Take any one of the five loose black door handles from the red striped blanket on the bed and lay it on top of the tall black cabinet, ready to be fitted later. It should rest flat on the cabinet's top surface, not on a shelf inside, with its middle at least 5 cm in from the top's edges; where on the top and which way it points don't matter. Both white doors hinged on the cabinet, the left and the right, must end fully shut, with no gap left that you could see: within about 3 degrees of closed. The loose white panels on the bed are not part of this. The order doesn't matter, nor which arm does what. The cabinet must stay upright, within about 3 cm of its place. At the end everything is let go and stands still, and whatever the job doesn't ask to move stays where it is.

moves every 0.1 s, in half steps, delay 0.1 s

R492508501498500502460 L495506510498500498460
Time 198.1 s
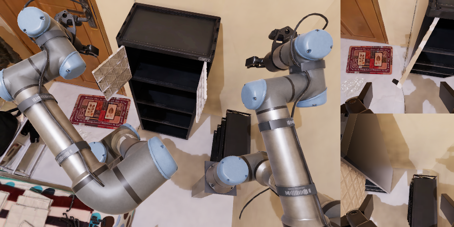C562 R592651382503586551599504489087 L411653398502587549600502493087

R482516503496500506460 L493512517496502498460
R474524504493498508460 L488518525496502496460
R476524504493498508460 L490516523496502498468
R476524504493498508460 L490516525496502496484
R476524504493500508460 L492518525494504496492
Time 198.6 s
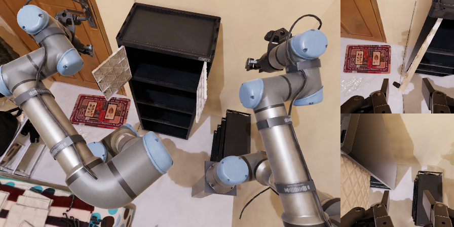C562 R589654383499588548599507490047 L410655402504588547600500492047

R474524504491498509463 L492518525494504496500
R475524506491498509478 L494516524494504496500
R476524504491498509492 L494518524494504496500
R478522504491500509500 L494518526492504493500
R476524504491500511500 L496520526492504493500
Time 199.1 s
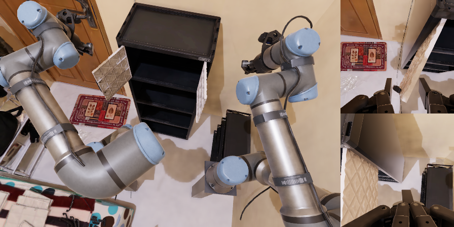C562 R583659384492590542599514490000 L408660407509590542599495489039

R476524504491498511500 L496518524492504493500
R476522504491498511500 L498520522492504493500
R478524504489498511500 L498520524492506493500
R476524504489498513500 L500520524492506493500
R478522504489498513500 L500520524492504493500
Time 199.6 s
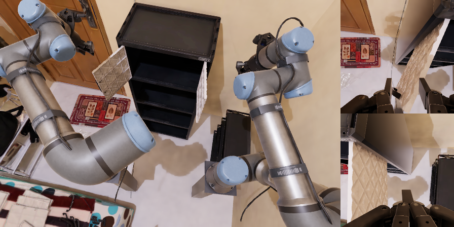C562 R578664385484592536597521490000 L407664412514592537599490487039

R476520504489498513500 L502520524492504493500
R478524504489498513500 L502522524493504491500
R476522504489498513500 L502522522493506491500
R478522504489498513500 L502522522492504493500
R476522504489500513500 L504520522492504493500
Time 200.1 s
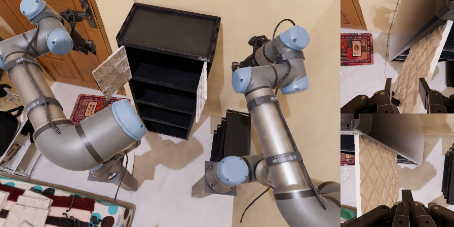C562 R572670386473593527595531489000 L408670418522593530597483484039

R476520504489500513500 L504522522490504493500
R476522504489498513500 L504522520491506491500
R478524502489498511500 L506522521492506493500
R478522502489498511500 L506522521492504493500
R476522502489498511500 L508524521492504493500
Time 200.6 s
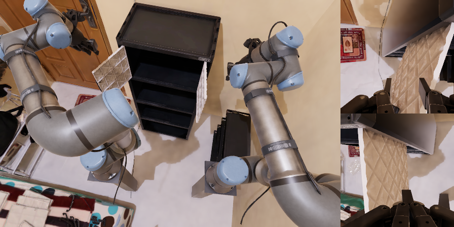C562 R566675386464591518591539487000 L409675422528593523595476482039

R476524504489498513500 L508524521492504493500
R476522504491498513500 L509524519492506493500
R476522504491500511500 L511524517492504493500
R476522504491498511500 L511524515492504493500
R476522504489498511500 L513524515494504494500
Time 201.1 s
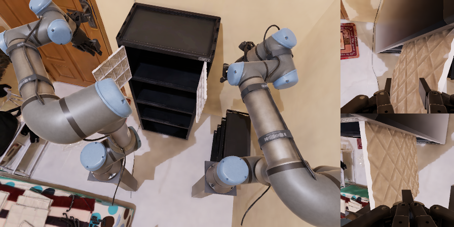C562 R561679387455589511587546485000 L410680426533593517593470480039

R476522504491498511500 L513524515494504496500
R476520502491500509500 L515524513494504496500
R476522502493500508500 L517524509494502496500
R474522502491498507500 L517526507494504496500
R474522504493498508500 L520526506494502496500
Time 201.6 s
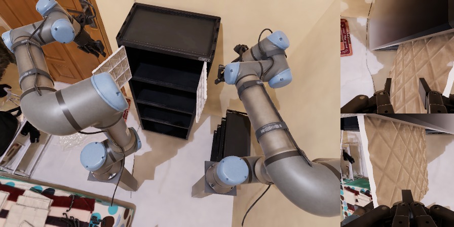C562 R555684388448585505584552482000 L414686429537592512592466479039

R472518504493500508500 L520520496
R470516502498500506500 L521514486500500498500
R468512499 L522510480504500498500
R470512500498500504500 L521508484
R470506502500502502500 L522504482506498498500
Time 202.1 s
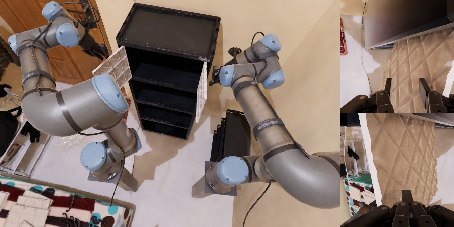C562 R549688388444583502581555481000 L418690427539592511591464479039

R470502502504504500500 L522500480506498498500
R466500501508504497500 L524498478508496499500
R468500499508504497500 L522498480508496501500
R468500503508506497500 L523500482510496501500
R469500506508506495500 L525498484510498501500
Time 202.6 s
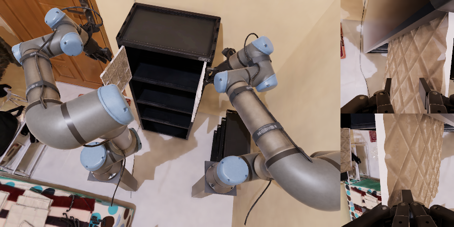C562 R542688389445583506581555481000 L423690422539591516591465479039

R467498507508506495500 L529498484508498501500
R469500508508506495500 L529498484508498501500
R469500510508506495500 L529500486508496501500
R471500514510506495500 L529500488510496503500
R469498516510506495500 L531498490510496503500
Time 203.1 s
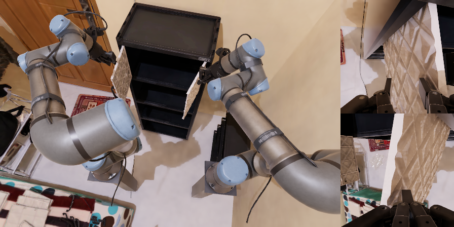C562 R535688391449585515583553480000 L429690419538590523592467478039

R471498514510508495500 L531498490510498503500
R471498514511508493500 L531498492510498501500
R475500516511508493500 L531500492510498501500
R474500520511506493500 L531498494508498503500
R476500522511506493500 L532498499508498503500
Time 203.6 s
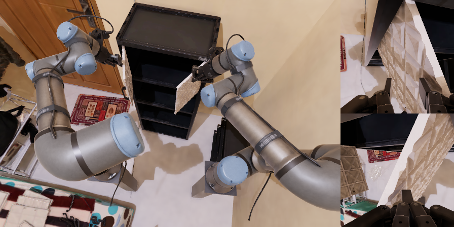C562 R529688394455586524584550480000 L436690417536588531593470478039

R474500522511506491500 L532498501508498503500
R476500522511508491500 L532500501508498503500
R478500524511508491500 L532500503508498503500
R480500527511508491500 L532500504508498503500
R480502527511506491500 L532500506508498503500
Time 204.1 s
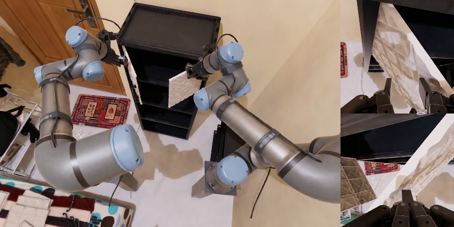C562 R524688400462586534586546479000 L443689417534587537594473478039

R480500527511506491500 L532498506508498503500
R482498529513506491500 L529500508506498502500
R484496531511506491500 L529500510506498502500
R486496531511506491500 L529500512506498502500
R488498531509504491500 L529500514506500502500
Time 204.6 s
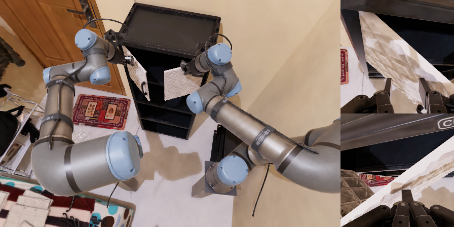C562 R520688406470585543589541479000 L450689419531585542595476478039

R490500531511504491500 L527500516506500502500
R491500533511504491500 L527500518504500504500
R491500533511504491500 L525498520504498504500
R493498534509504491500 L524500522504498504500
R493498534507504490500 L522498524
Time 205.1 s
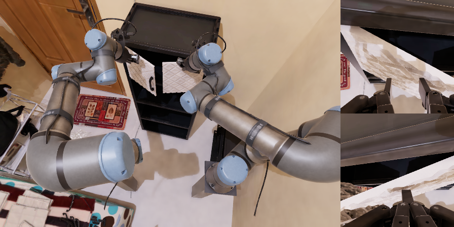C562 R518688413478584550591536479000 L456689423529584545595480477039

R495498534507504490500 L522498524504500502500
R497500534507504489500 L520498526504500502500
R500500528507502490500 L518500525506500502500
R500500524507502492500 L518500527
R501500518504502494500 L516500527504500504500
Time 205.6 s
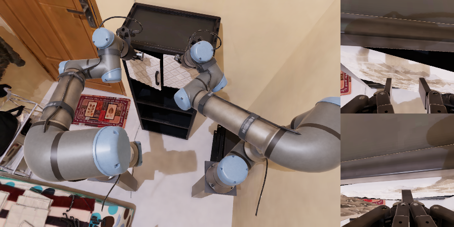C562 R518689420486582555593530478000 L460689428527583548596482477039

R499500514 L516498529
R498498504 L512498527
R496498494 L510498523
R495498482 L507500517502500502500
R494498475 L505500512
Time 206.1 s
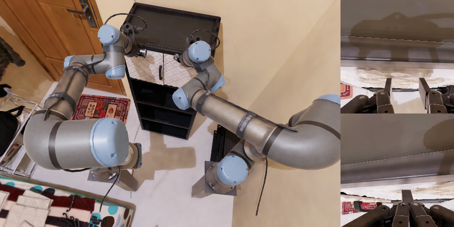C562 R518689422489582556593529477000 L463689434526583549596484477039

R496494478 L498494504
R497490486 L492488495
R501472482 L474470478
R500458474 L463458463
R501436464 L444440445
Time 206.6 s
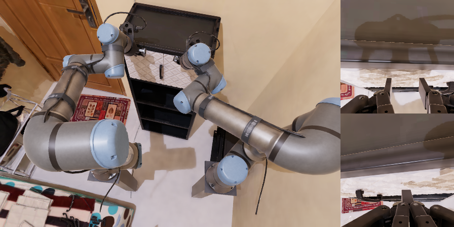C562 R517686417489582556593528477000 L461686433525583550596485477039

R499430458 L437434435
R501432462 L438436441
R501444466 L450444452
R499468482 L474468474
R499484492 L489484489
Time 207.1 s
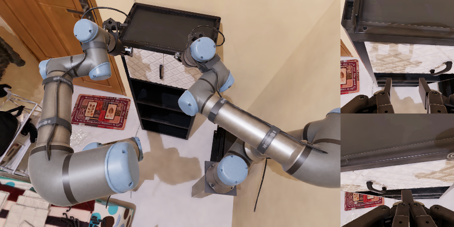C562 R518673409489582556593528477000 L449673420525583550596485477039

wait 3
L487508509498496500500
L447534532496484498500
L389574560492466495500
L327620577489450493500
L276656573483436491500
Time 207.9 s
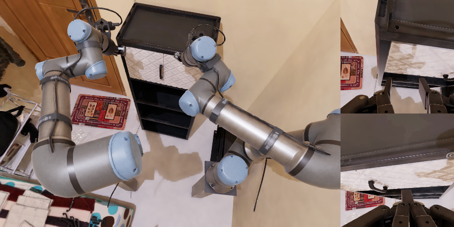C562 R518672408489582557593529477000 L436680426520584550598483490039

L235686549481426488500
L320628520487448491500
L312640491489446491500
L288662461489436489500
L312648461489442491500
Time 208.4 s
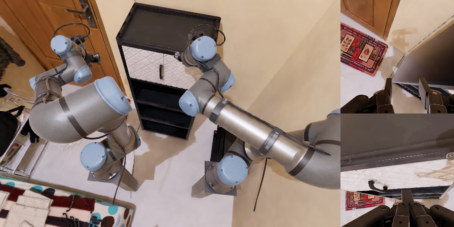C562 R518672408489582557593529477000 L389713434503589546590477537039

L329644432489442489500
L331654404489438489500
L351638410491446489500
L381622402493450489500
L396618392493450489500
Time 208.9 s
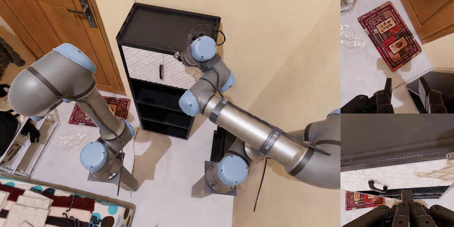C562 R518672408489582557593529477000 L350747417491592537562476575039

L381646358491438487500
L423608386493452491500
L458564424496470494500
L483528465498486496500
L497508490
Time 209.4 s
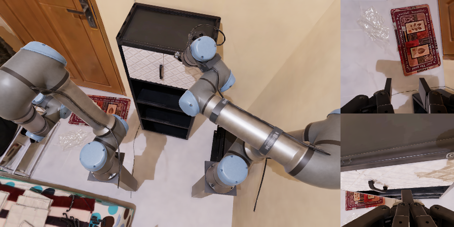C562 R518672408489582557593529477000 L331769395486595529530476592039

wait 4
L490506493500496500500
L466524473498486498500
L428552440496472496500
L396584400495456492500
L376612362495442490500
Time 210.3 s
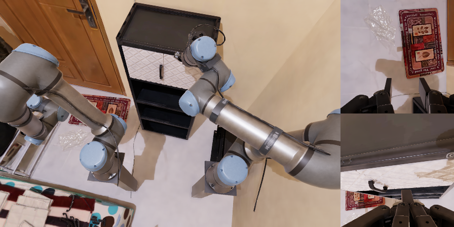C562 R518672408489582557593529477000 L323776387485595526519477596039

L371638323495430486500
L382660290493422483500
L406680260493414483500
L451620338495444490500
L475626332497442490500
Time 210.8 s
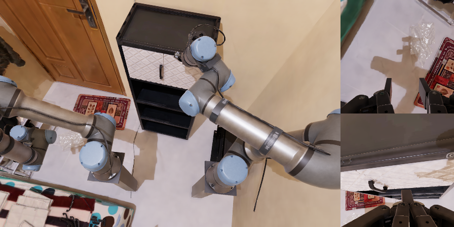C562 R518672408489582557593529477000 L298809345485598513462482591039

L497644309497434488500
L499632327497440488500
L529630340499442488500
L553640336499438488500
L591686290497416484500
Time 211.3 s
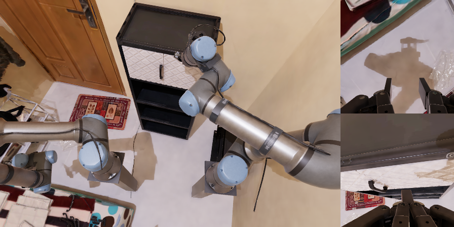C562 R518672408489582557593529477000 L298837309489599505425489566039

L610666330497424486500
L615642369499432488500
L608618404499444490500
L587588437501458492500
L555552464500476494500
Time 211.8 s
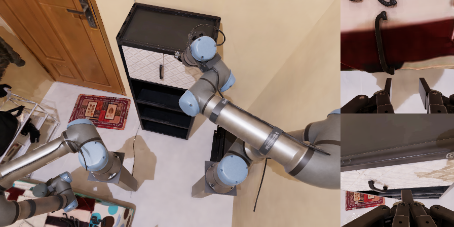C562 R518672408489582557593529477000 L321870275498600500402498517039

L525522486500488498500
L506506496
hold
hold
hold
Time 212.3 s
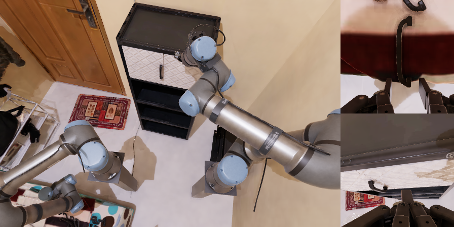C562 R518672408489582557593529477000 L326875272500600500400500509039

hold
L501502488500502498486
L504506478500502498486
L504508472500500500486
L502508474
L502510480
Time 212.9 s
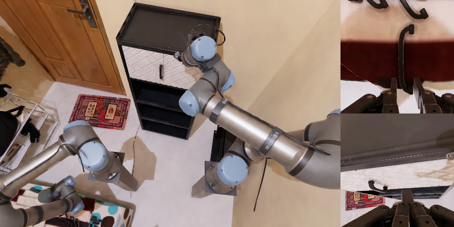C562 R518672408489582557593529477000 L326876269500600500400500510025

L501512482
L503510484
L503512486
L501512490
L500514494
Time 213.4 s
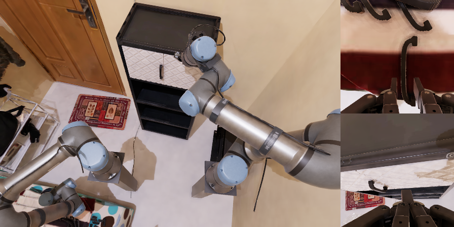C562 R518672408489582557593529477000 L327879265500600500400500509025

L500512494
L502512494500502498500
L502510494
L502508496
L500506498
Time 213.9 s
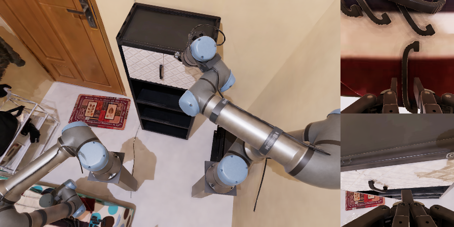C562 R518672408489582557593529477000 L327881263500600500401500510025

L500508498
L500508500
L502508500
L500506500
L502506500
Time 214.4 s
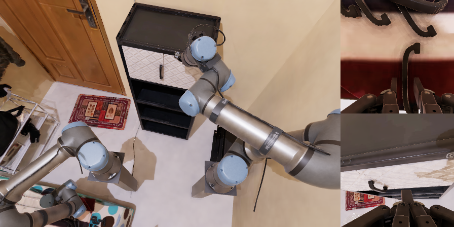C562 R518672408489582557593529477000 L327883263500600500401501510025

L500506500
L502506500
L500506498
L500506500
L500506500
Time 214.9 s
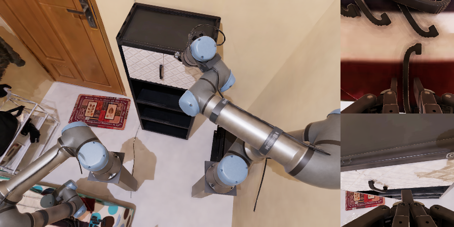C562 R518672408489582557593529477000 L327884263500600500401501510025

L500506500
L502506500
L500506500
hold
hold
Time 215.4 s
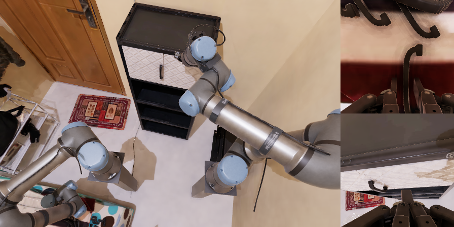C562 R518672408489582557593529477000 L327885263501600500401501510025

hold
hold
hold
L500500500500500500475
L500500500500500500475
L500500500500500500476
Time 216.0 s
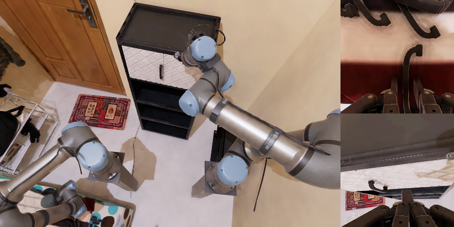C562 R518672408489582557593529477000 L327885263501600500401501510024

L500500500500500500491
L500498500500500500492
L500498500500500500492
L500474500
L500452498
L498410500
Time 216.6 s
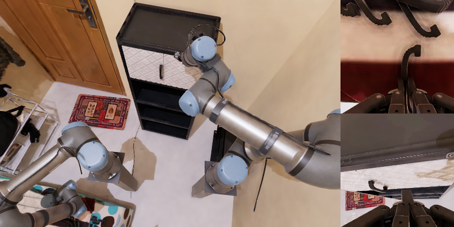C562 R518672408489582557593529477000 L328883263501600500401501510008

L496386500
L491368513
L486368525
L480390545
L476410552
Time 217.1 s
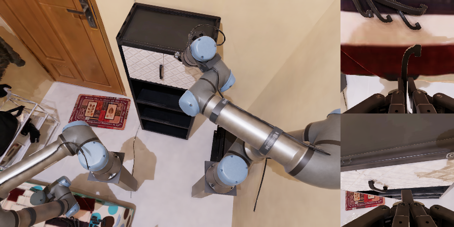C562 R518672408489582557593529477000 L326858266501600500401501510008

L483454539
L491478515
hold
hold
L494476526500502500492
L490454553500506500492
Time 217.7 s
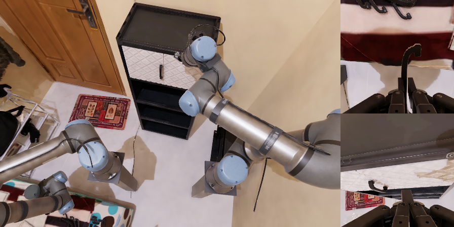C562 R518672408489582557593529477000 L324849272501600500401501510008

L485428585500510500492
L487420595500514500492
L490412602500516500492
L496412602500516500492
L502412602500516500492
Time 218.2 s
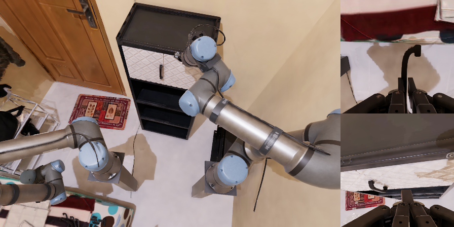C562 R518672408489582557593529477000 L322835289501600500402501518008

L506414603500518500492
L512414603500520502492
L516414602500522502492
L522412602500522500492
L524412600500522500492
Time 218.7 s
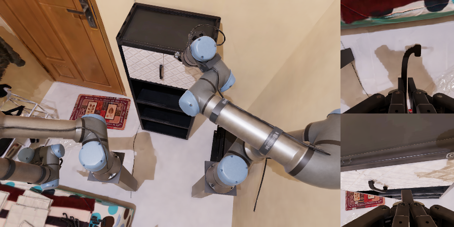C562 R518672408489582557593529477000 L324814315501600500406501534008

L530412599500522500492
L535414597500524500492
L539414595500524500492
L543414594500526500492
L549414590500526502492
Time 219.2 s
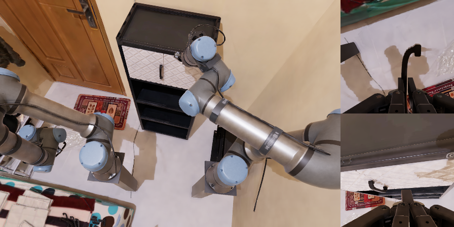C562 R518672408489582557593529477000 L332795337501600500414501551008

L553412588502526500492
L558414585500526500492
L560412585500526500492
L564414583500528502492
L564412579502528502492
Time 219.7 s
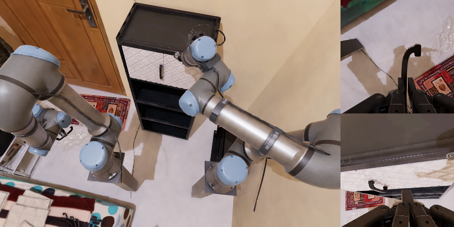C562 R518672408489582557593529477000 L344775356501600499426501567008

L566412577500528500492
L568412576500528500492
L573414572500528500492
L575412568502528502492
L577412568500528500492
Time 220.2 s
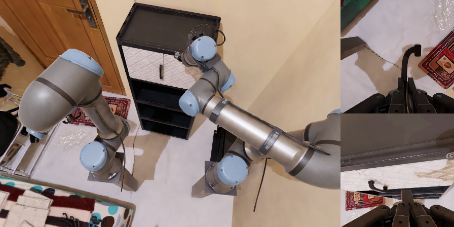C562 R518672408489582557593529477000 L360756373501600499443501582008

L579412566500528500492
L581412565500528500492
L584412561502526502492
L584412559500526502492
L586414557500526500492
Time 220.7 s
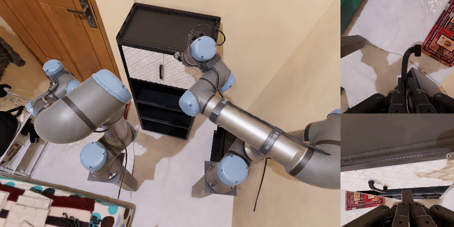C562 R518672408489582557593529477000 L379736387501600500462501592008

L586414555500528500492
L588412553502526500492
L588412551500526500492
L590412551500524500492
L590412551500524500492
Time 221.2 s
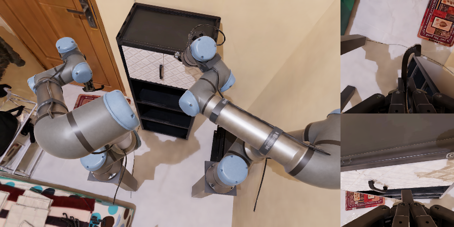C562 R518672408489582557593529477000 L398717399500600499482501598008

L590414551502524500492
L590414549500524500492
L590416549500522500492
L590414549500520500492
L588414551500520500492
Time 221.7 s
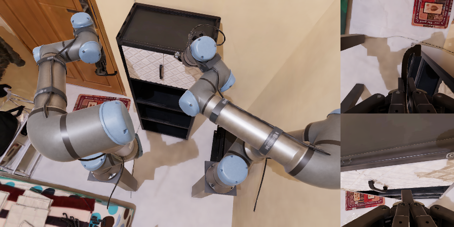C562 R518672408489582557593529477000 L419697411500600499500501600008

L590414553500520500492
L590416555500518500492
L588416557500516500492
L586416559500516500492
L585418563500516500492
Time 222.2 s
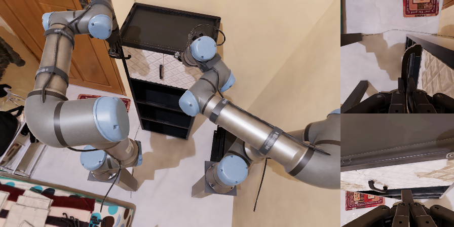C562 R518672408489582557593529477000 L439678423500600499515501599008

L583420567500514500492
L580424575500508500492
L578426578
L568436580
L560440577
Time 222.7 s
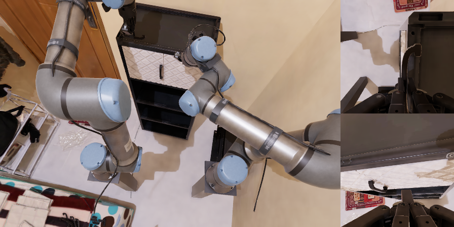C562 R518672408489582557593529477000 L457660439500600500522500598008

L539462559
L527480542
L514496527
L516494529
L516494529
